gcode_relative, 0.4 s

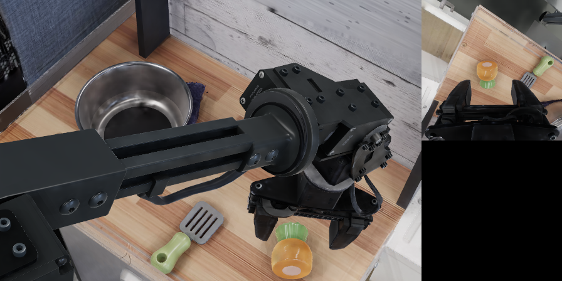R 298 -86 94, -6 10 -99, -52 85 11, 50. Camera 48 -178 606, 45 33 -83, 59 -80 0

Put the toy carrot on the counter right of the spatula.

M2
